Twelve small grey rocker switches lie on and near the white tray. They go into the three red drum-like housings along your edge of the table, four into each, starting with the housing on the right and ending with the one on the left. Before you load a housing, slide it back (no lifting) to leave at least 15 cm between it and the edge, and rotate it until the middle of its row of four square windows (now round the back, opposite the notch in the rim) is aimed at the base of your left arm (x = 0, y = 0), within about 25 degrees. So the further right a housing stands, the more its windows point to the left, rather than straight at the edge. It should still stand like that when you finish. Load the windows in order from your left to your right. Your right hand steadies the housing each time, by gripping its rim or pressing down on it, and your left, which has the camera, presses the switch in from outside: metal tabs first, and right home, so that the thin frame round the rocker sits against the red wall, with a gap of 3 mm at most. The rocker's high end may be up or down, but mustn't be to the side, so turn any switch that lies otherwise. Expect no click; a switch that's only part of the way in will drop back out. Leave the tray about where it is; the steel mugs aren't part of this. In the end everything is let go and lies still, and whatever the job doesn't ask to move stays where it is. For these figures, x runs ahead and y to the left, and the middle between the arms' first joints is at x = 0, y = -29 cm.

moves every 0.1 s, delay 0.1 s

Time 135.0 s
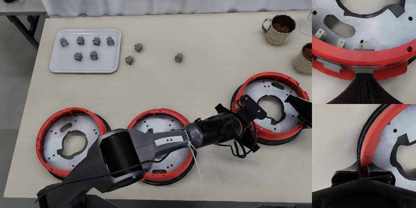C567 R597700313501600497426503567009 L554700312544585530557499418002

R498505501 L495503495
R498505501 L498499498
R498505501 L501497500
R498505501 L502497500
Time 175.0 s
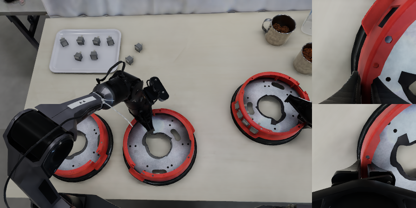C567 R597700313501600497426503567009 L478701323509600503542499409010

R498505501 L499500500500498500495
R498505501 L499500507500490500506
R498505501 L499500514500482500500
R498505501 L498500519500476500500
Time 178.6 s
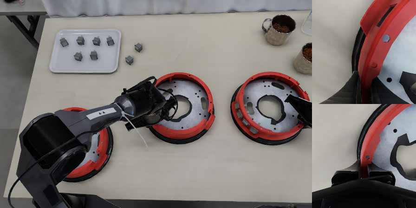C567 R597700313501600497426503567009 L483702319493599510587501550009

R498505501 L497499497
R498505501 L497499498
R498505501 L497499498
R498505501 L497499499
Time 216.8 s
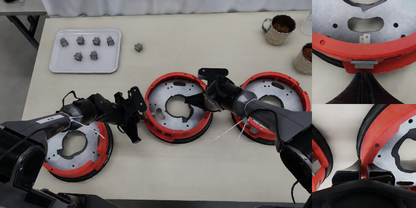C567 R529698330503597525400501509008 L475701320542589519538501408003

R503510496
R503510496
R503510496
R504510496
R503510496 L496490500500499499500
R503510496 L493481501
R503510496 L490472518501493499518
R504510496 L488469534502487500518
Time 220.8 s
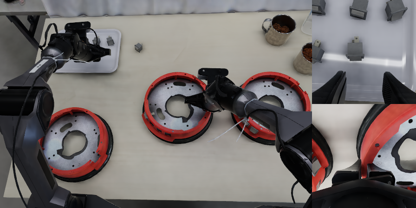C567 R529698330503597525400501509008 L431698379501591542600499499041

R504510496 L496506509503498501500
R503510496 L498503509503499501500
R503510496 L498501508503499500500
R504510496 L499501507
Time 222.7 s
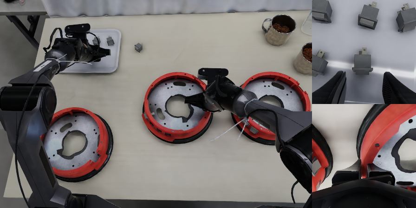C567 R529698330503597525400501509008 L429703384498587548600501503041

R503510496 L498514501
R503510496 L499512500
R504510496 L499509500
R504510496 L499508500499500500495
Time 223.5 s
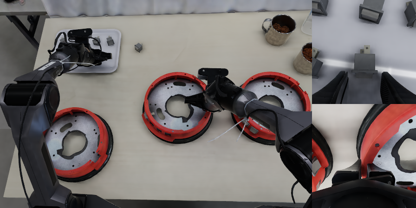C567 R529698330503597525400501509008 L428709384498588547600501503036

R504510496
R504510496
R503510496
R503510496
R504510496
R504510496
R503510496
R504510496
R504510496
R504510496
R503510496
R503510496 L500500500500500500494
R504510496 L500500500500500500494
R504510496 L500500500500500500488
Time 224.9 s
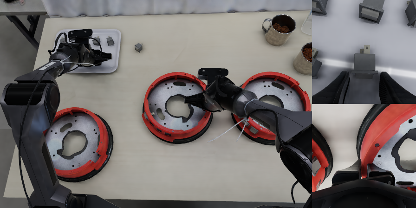C567 R529698330503597525400501509008 L428709384498588547600501503031

R504510496 L500500500500500500488
R504510496 L500500500500500500488
R504510496 L500500500500500500488
R504510496 L500500500500500500494
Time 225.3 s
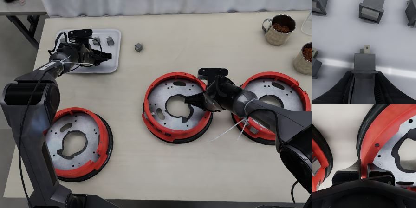C567 R529698330503597525400501509008 L428709384498588547600501503023

R504510496 L500500500500500500494
R503510496 L500495500500500500494
R504510496 L500491500500500500504
R504510496 L499479499502501501500
R504510496 L499468498503501503500
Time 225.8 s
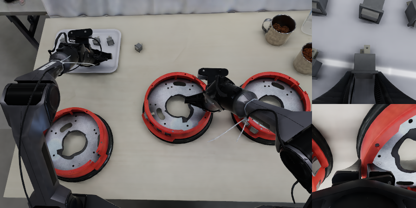C567 R529698330503597525400501509008 L428709384498588547600501503023

R504510496 L501457493508505507500
R504510496 L503454488511508510500
R503510496 L512459482514512510500
R504510496 L521463482515515509500
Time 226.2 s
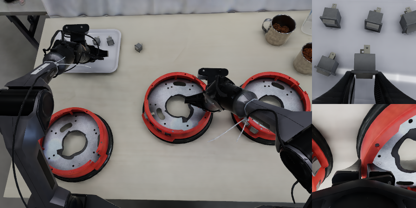C567 R529698330503597525400501509008 L427696381493582556599510497023

R504510496 L528468479515517506500
R504510496 L532471477513519504500
R504510496 L525479483509514502500
R504510496 L526482480508514500500
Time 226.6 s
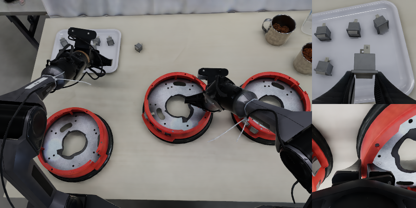C567 R529698330503597525400501509008 L435687375500574568597518481023

R503510496 L529484475507515500500
R503510496 L527486476506515500500
R504510496 L529486474506516501500
R504510496 L529487471507517500500
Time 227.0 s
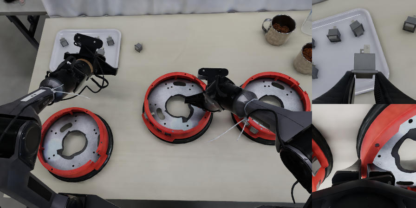C567 R529698330503597525400501509008 L443684368510569571593519468023

R503510496 L527488472506516500500
R504510496 L527490470505515499500
R504510496 L528492466504515498500
R504510496 L528494465504515498500
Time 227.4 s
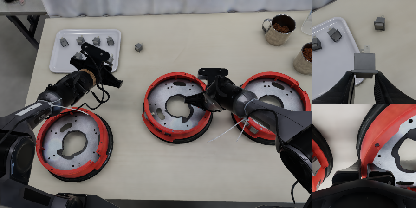C567 R529698330503597525400501509008 L451681359522565572586522454023

R504510496 L527497463502515497500
R504510496 L526499461501516497500
R504510496 L526500460500516497500
R503510496 L525503458499515497500
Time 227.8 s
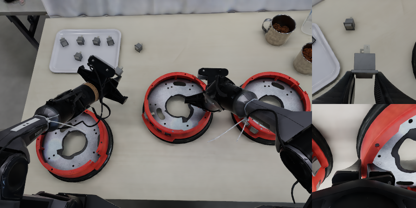C567 R529698330503597525400501509008 L459682347536564568578520440023

R504510496 L523505457498514497500
R504510496 L521506457497514497500
R504510496 L518509457496513497500
R504510496 L517511456495513497500
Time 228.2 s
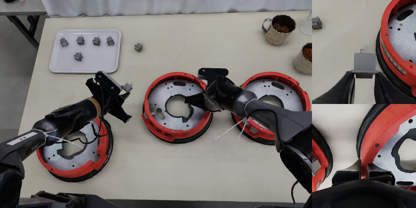C567 R529698330503597525400501509008 L466684334548565559568515428023

R504510496 L515512457494512498500
R504510496 L514514457493512498500
R503510496 L512516457493511498500
R504510496 L511516459493510498500
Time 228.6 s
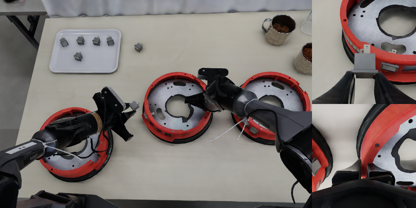C567 R529698330503597525400501509008 L470689321556568547559508419023

R504510496 L509518467494508499500
R503510496 L508518475496507499500
R504510496 L506518481497506500500
R504510496 L505517485497504500500
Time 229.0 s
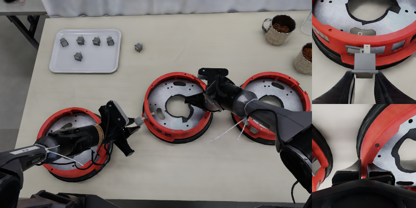C567 R529698330503597525400501509008 L472694312561569539552502415023

R504510496 L503512489497502500500
R504510496 L503511493
R504510496 L504511496
R504510496 L504511497
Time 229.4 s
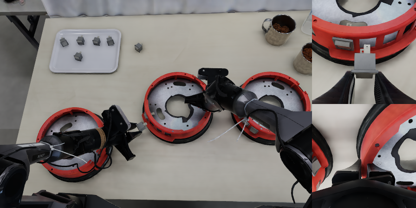C567 R529698330503597525400501509008 L473698311561570537551500414023

R504510496 L504510498
R503510496 L503508497
R503510496 L504506498
R504510496 L505504499
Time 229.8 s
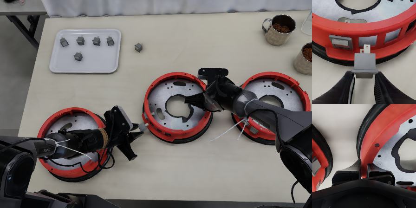C567 R529698330503597525400501509008 L474700311561570537551500414023

R504510496 L505503499
R503510496 L504501499
R504510496 L502501499
R504510496
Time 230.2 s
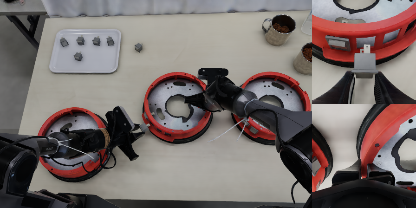C567 R529698330503597525400501509008 L475700311561570536551500414023

R504510496
R504510496
R504510496
R504510496
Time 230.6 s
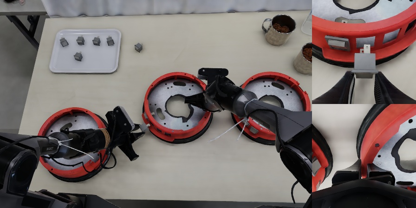C567 R529698330503597525400501509008 L475701311561570536551500414023

R504510496
R503510496
R504510496
R504510496
R504510496
R504510496 L502500501
R504510496 L504501502
R504510496 L504501503
R504510496 L504500505
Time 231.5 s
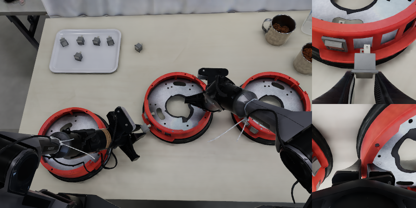C567 R529698330503597525400501509008 L476701311562570536551499414023

R504510496 L503499505
R504510496 L503499504
R503510496 L503500503
R503510496 L503500503
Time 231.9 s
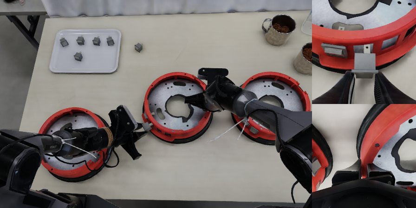C567 R529698330503597525400501509008 L478701312562570536550500413023

R504510496 L501501502
R504510496 L499501502
R504510496 L498501502
R504510496 L498501502
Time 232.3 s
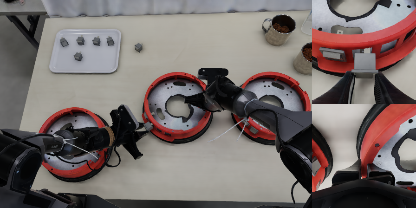C567 R529698330503597525400501509008 L478701312562570536550500413023

R504510496 L498501502
R504510496 L498501501
R504510496
R503510496
R504510496
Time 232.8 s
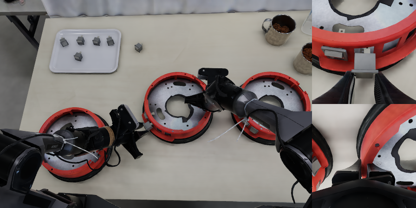C567 R529698330503597525400501509008 L478701312561570536551500414023

R504510496
R504510496
R504510496
R504510496
R504510496 L501499500498500503500
R504510496 L502499501496501505500
R503510496 L502499501497501504500
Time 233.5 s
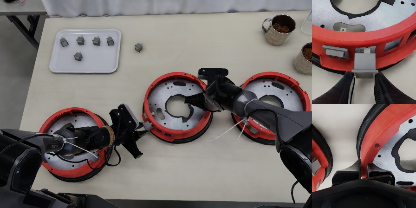C567 R529698330503597525400501509008 L478701313559573534551499414023

R504510496 L502498500
R504510496 L501499501
R503510496 L501499502
R504510496 L501500503
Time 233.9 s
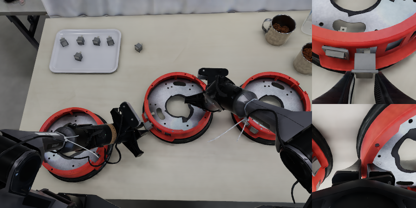C567 R529698330503597525400501509008 L478702313558574533551499414023

R504510496 L500501504
R504510496 L500502504
R504510496 L501502504
R504510496 L502501503
R503510495 L504500502
R503510495 L505500502
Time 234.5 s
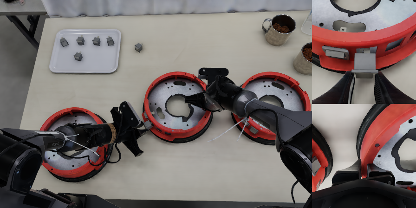C567 R529698331503597526400501510008 L478702314558574533550499413023

R503510495 L505499502
R503510495 L506498502
R503510495 L508497501
R503510494 L508497500499498502500
R503510494497501498493 L508496500498496503500
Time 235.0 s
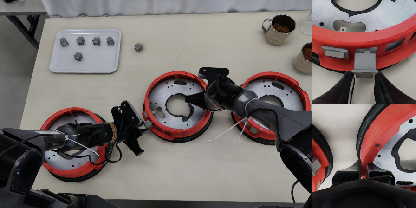C567 R530698331503597526401500510008 L478702314557575533551500414023

R502510494497500498493 L508496499497495504500
R502510494497500499493 L508496499497494504500
R502510493497500499493 L508496499497495503500
R502510493497500498493 L508496500497496503500
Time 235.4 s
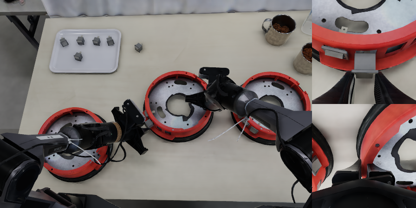C567 R530698331503596526401500511008 L479701314549580535558499419024

R501510493497500498493 L508496500498497502500
R501510493497500498493 L509496501498497502500
R501510493497500498493 L509497501499498502500
R501510493497500498493 L510497501499498501500
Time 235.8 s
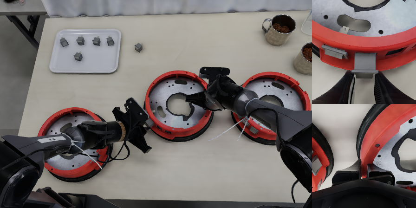C567 R530698331503596526401500511008 L479701315544583535562500421024

R501510493497500498493 L510497500
R501510492497500499493 L509497500
R501510492497499499493 L509497500
R501510492497499498493 L508497499
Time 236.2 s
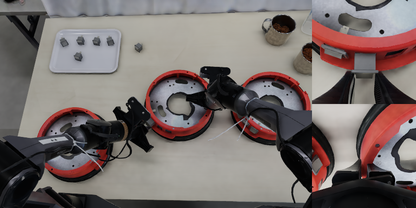C567 R530698332504596526401500512008 L480701315542583535563501423024

R500510492497499498493 L508497500
R500510492497499499493 L508497500
R501510492497499499493 L508498499
R501510492497499498493 L508498499
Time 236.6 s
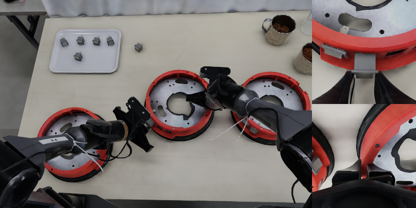C567 R530698332504596526401500512008 L480701315542583535563501423024

R500510492497499498493 L508497499
R500510492497499499493 L508498499
R501510492497499499493 L508498499
R500510492497499498493 L508497499
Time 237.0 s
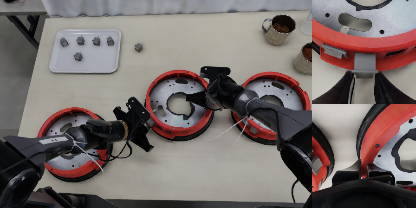C567 R530698332504596526401500512008 L480701315542583536564501423024

R500510492497499498493 L508497499
R500510492497499499493 L505498497
R500510492497499499493 L502498495
R500510492497499498493 L499498494
R500510491497499498493 L497498492
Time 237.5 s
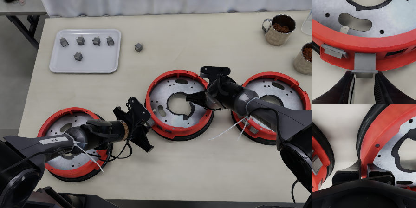C567 R530698332504596526401500512008 L480701315542583536564501423023

R500510492497499499493 L497498492
R500510492497499499493 L493499492
R500510492497499498493 L491499491
R500510492497499498493 L490500493
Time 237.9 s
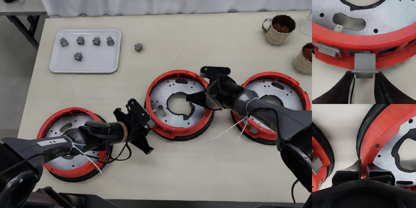C567 R530698332504596526401500512008 L480700313545583534562499422023

R500510492497499499493 L491500495
R500510492497499499493 L493500496
R501510492497499498493 L494500497
R500510492497499498493 L495500497
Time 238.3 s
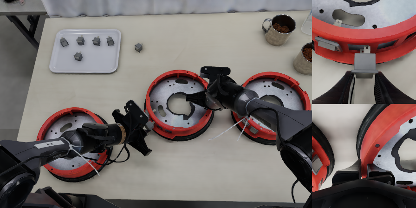C567 R530698332504596526401500512008 L479700312545583534562499422023

R500510492497499499493 L495500497
R500510492497499499493 L496500497
R501510492497499498493 L497500499
R500510491497499498493 L498500500
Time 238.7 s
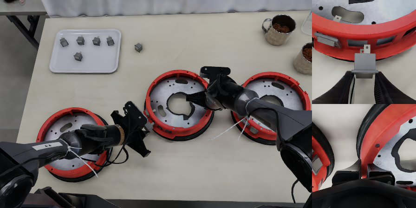C567 R530698332504596526401500512008 L478700311545583534562499421024

R500510492497499499493
R500510492497499499493
R500510492497499498493
R500510491497499498493
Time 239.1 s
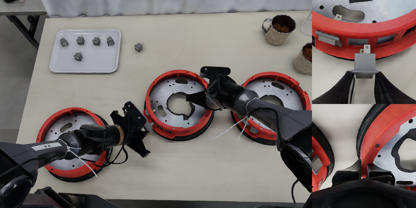C567 R530698332504596526401500512008 L478700311545583534562499421024

R501510492497500499493
R500510492497499499493 L499501502501502499500
R500510492497499498493 L498502503502505497500
R500510491497499498493 L498502504503507496500
R501510492497499499493 L498503503503507495500
R500510492497499499493 L498504503502507496500
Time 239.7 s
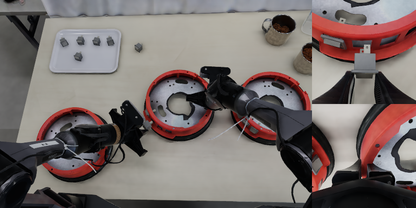C567 R530698332504596526401500512008 L477699313550579535557500418024

R500510492497499498493 L499505503502507496500
R500510491497499498493 L499505502502507495500
R500510492497499499493 L499505501502509495500
R500510492497499499493 L500505500501506497500
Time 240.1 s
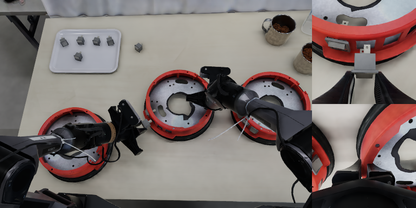C567 R530698332504596526401500512008 L476700314557575534551500414024

R501510492497499498493 L501504499500504498500
R500510492497499498493 L501504498
R500510492497499499493 L501504497
R500510492497499499493 L501504497
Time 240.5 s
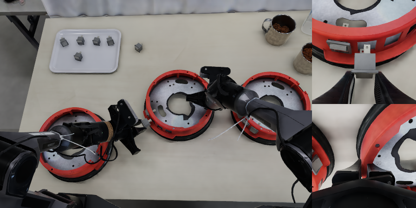C567 R530698332504596526401500512008 L476700315559573533549500413024

R500510492497499498493 L501505497
R500510491497499498493 L500504498
R500510492497499499493 L500502498
R501510492497499499493
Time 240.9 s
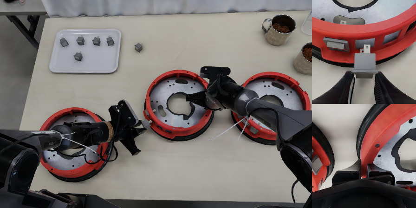C567 R530698332504596526401500512008 L476701314559574532548499412024

R501510492497499498493
R500510491497499498493
R500510491497499499493
R500510492497499499493
R500510492497499498493 L501500501
R500510492497499498493 L502500502500500501500
R500510492497499499493 L503500503
R501510492497499499493 L503500505
R501510492497499498493 L504500505
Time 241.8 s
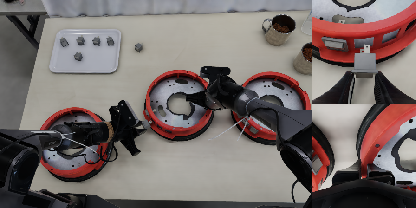C567 R530698332504596526401500512008 L477701314559574532548499412024

R500510491497499498493 L505500505
R500510491497499499493 L505500504
R500510492497499499493 L505499504
R500510492497499498493 L504499504
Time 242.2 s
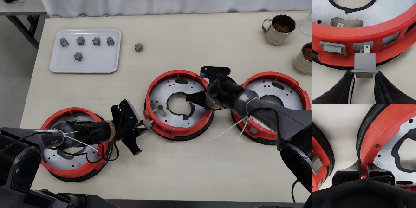C567 R530698332504596526401500512008 L478701314559574531547500412024

R500510492497499498493 L502499504
R500510492497499499493 L501499504
R500510492497499499493 L501499504
R501510492497499498493 L501499504
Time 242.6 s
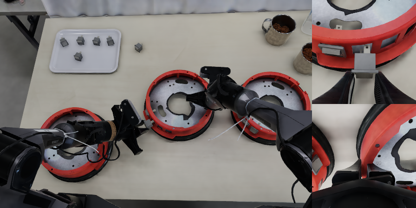C567 R530698332504596526401500512008 L478701315559574531547500412024

R500510492497499498493 L501499503
R500510491497499499493 L501499502
R500510492497499499493
R500510492497499498493
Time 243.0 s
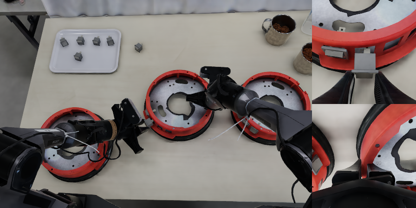C567 R530698332504596526401500512008 L478701315558575532548500412024

R501510492497499498493
R501510492497500499493
R500510492497499499493
R500510492497499498493
R500510492497499498493
R500510492497499499493 L500499500500500499500
R500510492497499499493 L501500500
R501510492497499498493 L503500500
R500510491497499498493 L503500501
R500510492497499499493 L503500501
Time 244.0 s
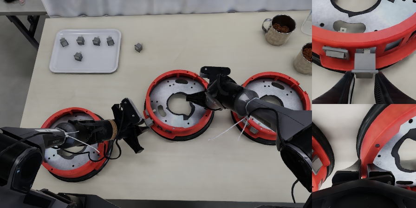C567 R530698332504596527401500512008 L479701316558574532549499413024

R501510492497500499493 L502501502
R500510492497499498493 L501502502
R500510491497499498493 L500503502
R501510492497499499493 L499504503
